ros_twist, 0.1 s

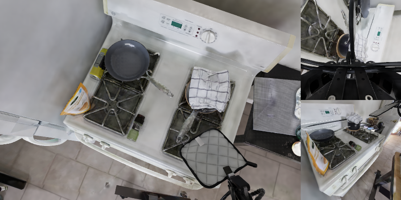R 427 -162 280, 75 39 -53, 47 24 85, 4. Camera 451 92 954, 22 4 -97, 19 -98 0

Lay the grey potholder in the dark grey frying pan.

twist: {linear: {x: 0.074, y: 0.076, z: 0.013}, angular: {x: 0.00, y: 0.00, z: 0.00}}
gripper: {position: 0.000}
